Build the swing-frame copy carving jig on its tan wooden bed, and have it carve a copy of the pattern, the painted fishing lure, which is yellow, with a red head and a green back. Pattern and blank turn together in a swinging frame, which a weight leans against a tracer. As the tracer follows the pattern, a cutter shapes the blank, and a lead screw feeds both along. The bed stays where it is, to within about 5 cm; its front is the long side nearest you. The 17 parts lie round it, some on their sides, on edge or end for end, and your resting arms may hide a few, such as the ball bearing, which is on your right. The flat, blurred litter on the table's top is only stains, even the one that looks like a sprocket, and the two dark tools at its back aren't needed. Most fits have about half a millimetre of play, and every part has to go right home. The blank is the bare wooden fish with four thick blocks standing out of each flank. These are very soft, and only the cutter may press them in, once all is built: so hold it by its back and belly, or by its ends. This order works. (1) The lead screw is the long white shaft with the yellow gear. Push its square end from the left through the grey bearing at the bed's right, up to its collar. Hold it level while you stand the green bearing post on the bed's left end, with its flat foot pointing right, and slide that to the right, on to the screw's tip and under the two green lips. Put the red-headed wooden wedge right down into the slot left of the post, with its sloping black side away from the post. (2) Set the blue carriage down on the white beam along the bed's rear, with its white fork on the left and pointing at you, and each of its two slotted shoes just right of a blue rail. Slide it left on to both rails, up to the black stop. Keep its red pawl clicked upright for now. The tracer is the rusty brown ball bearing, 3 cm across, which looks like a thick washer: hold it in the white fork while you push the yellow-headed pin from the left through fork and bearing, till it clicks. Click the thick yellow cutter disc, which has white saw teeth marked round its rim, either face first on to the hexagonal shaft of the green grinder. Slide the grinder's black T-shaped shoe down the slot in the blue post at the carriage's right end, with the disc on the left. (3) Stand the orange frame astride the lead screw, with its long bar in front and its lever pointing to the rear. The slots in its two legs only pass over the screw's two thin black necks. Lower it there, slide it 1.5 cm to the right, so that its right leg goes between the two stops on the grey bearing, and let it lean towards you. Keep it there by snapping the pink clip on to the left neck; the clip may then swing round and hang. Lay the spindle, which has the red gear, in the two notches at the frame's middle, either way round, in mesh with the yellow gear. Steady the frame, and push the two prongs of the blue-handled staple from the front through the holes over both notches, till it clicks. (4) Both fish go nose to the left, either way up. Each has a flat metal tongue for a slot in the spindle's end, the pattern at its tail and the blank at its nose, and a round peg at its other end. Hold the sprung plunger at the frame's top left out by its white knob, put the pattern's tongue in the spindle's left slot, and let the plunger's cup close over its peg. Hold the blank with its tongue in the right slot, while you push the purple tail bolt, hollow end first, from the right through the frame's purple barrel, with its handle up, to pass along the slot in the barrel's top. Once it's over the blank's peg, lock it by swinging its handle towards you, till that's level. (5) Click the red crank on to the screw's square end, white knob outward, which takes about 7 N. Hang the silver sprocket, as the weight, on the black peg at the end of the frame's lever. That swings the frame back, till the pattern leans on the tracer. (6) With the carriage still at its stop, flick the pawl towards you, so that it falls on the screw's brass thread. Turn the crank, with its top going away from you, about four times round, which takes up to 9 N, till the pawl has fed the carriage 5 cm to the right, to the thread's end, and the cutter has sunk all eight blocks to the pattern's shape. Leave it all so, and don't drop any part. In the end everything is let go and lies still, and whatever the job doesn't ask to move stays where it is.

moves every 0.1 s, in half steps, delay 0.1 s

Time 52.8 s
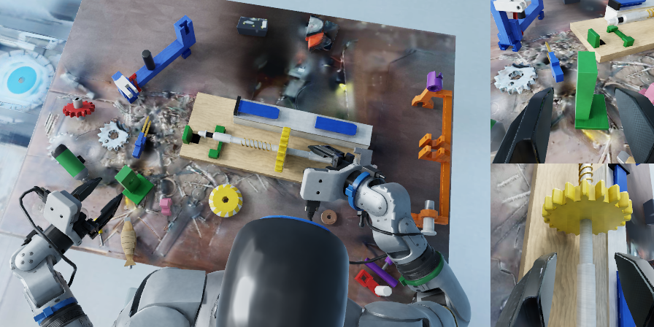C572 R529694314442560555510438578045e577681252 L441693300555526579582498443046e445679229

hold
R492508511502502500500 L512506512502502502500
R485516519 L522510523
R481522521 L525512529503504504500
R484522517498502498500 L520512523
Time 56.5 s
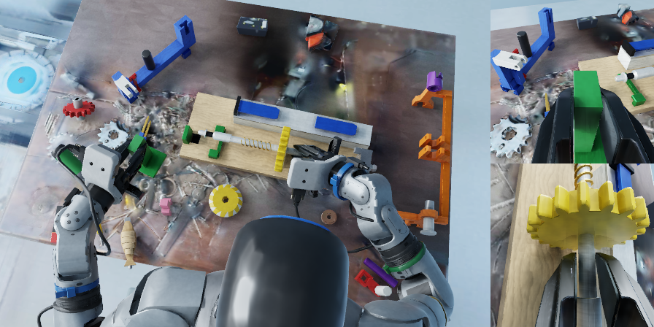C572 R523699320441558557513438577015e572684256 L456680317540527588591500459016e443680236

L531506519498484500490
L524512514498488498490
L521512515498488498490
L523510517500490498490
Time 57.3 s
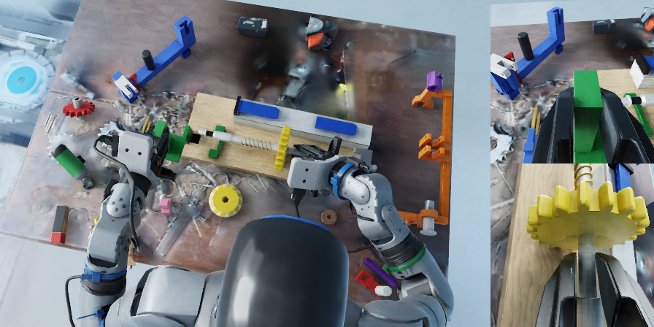C572 R523699320441557557514438577015e572684256 L464683324524528593597501474016e445686244

L512504510502494498490
L512502510502494498490
L511502508
L509502503
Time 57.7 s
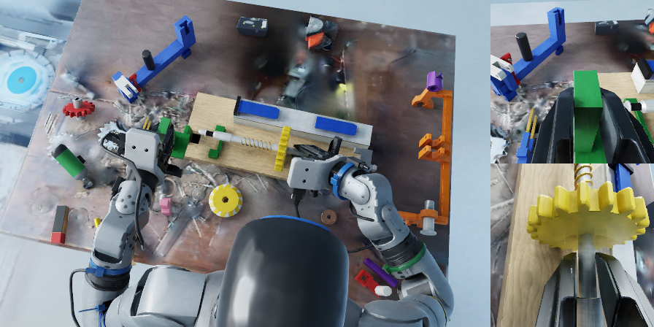C572 R523699320441557557514438577015e572684256 L466683326521528594597501478016e446687246

L506500501e496496499
L504498501
L504496501
L504498501
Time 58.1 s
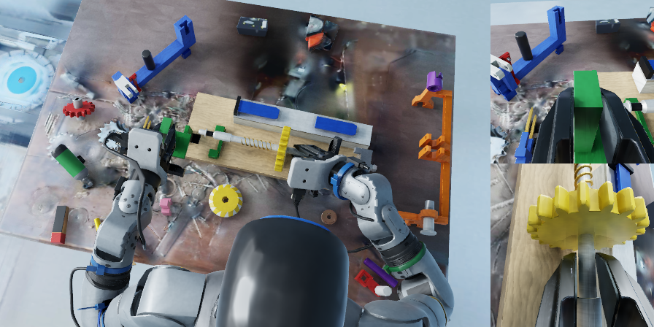C572 R523699320441557557514438577015e572684256 L466684326521528594598501478016e445687246

hold
hold
R500496498501500504490 L513500508
R500494498502498510490 L525502516504500497490
R500494498501498508490 L522502515
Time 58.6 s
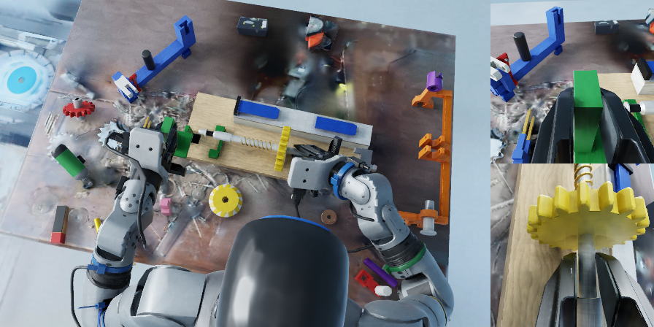C572 R524699320440557557514438577015e572684255 L468684327521528594598501478016e445687247

L520508513
L520504513
L522502515504498499490
L515504508
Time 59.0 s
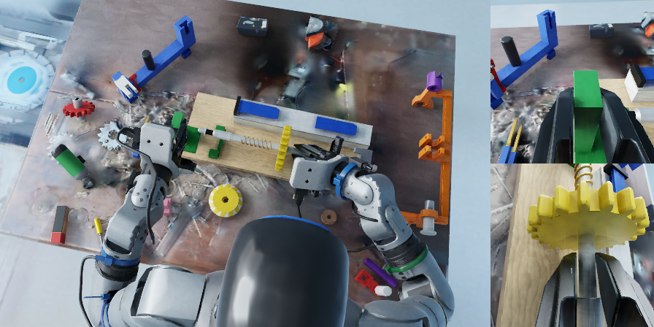C572 R523698320438555557515438577015e573684255 L471684329521527594597500478016e447688250

L513504506e497496507
L513500508e493494507
L516498510
L515500508
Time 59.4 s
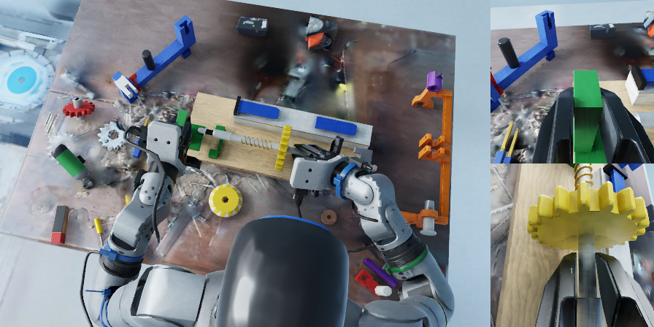C572 R523698320438555557515438577015e573684255 L473686330520527594598502479016e447688252

L513498508504502497490
L513500508
L511496508
L509496505
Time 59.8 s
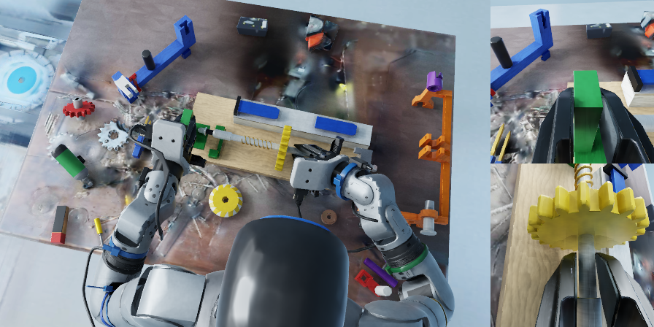C572 R523698320438555557515438577015e573684255 L475686331521526594598501478016e447689253

L505496503
L502496502
L502494502
L504494501
L504494501
L504494501
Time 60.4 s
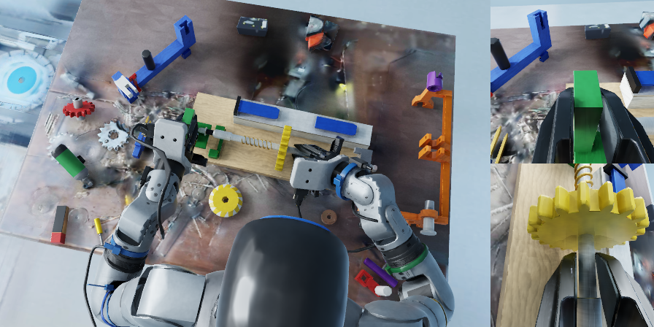C572 R524698320438555557515438577015e573684255 L475686332521526594598501478016e447689253

L504494501
L504494501
L504494501
L504494501
L504496501
L504496501
L502496502
L502496502
L502496500
L502496500
L502496500
L502496500
L502496500
L502496500
L502496502
L502496502
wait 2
L502500500
L502506500
L500510500
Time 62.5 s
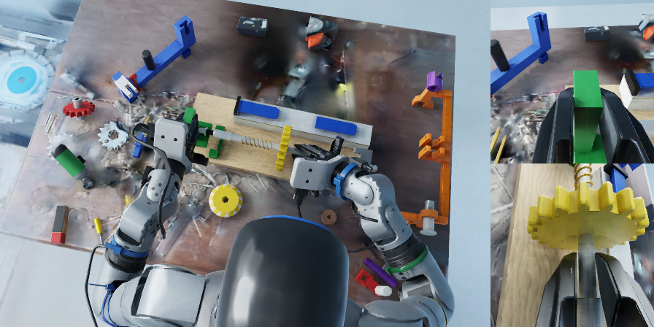C572 R524698320438555557515438577015e573684255 L476686332521525595598500478016e448689253

L500512500
L498514500
L500516500
L498518500
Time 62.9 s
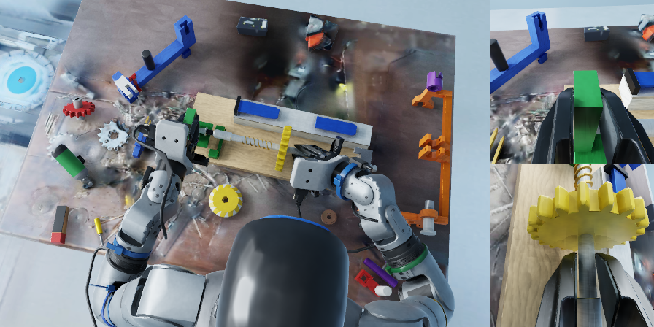C572 R524698320438555557515438577015e573684255 L476687332521524595598500478016e448689253

L500514500
L498514500
L500516498
L498518498
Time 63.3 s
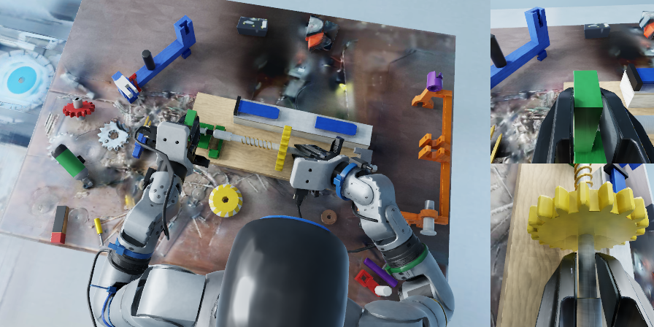C572 R524698320438555557515438577015e573684255 L476689332521524595598500478016e448690252

L500514500
L500514500
L500516500e493494495
L500516498e493494495
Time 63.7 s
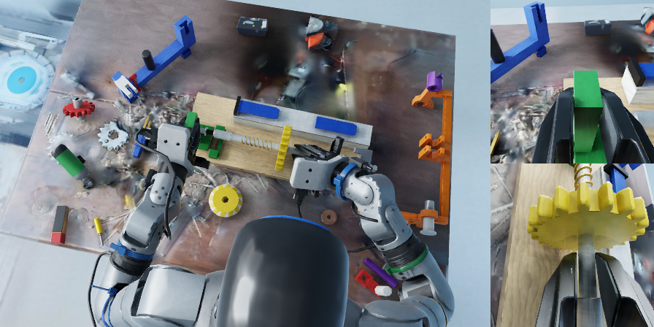C572 R524698320438555557515438577015e573684255 L476691332521524595598500478016e449690251

L500514498
L500508498
L498506500
L498506500
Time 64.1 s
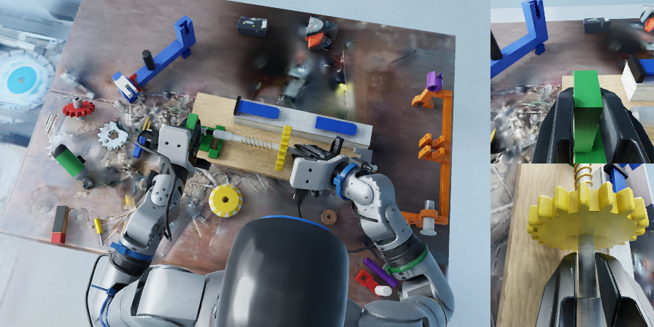C572 R524698320438555557515438577015e573684255 L476692332521524595598500478016e448689250

L498506498
L498506498
L498506498
L498506498
L498506498
L498506498
L498506498
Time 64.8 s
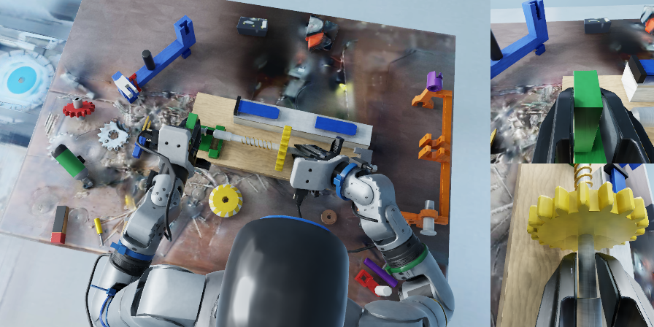C572 R524698320438555557515438577015e573684255 L476692332521524595598500478016e448689250

L498504500
L498504500
L498504500
L500504500
L500504500
L500504500
L500504500
L500504500
L500504500
L500504500
L500504498
hold
L498504498498498498490
R500498498 L497504496
L497504496
L498504498
L498504498
L498504498
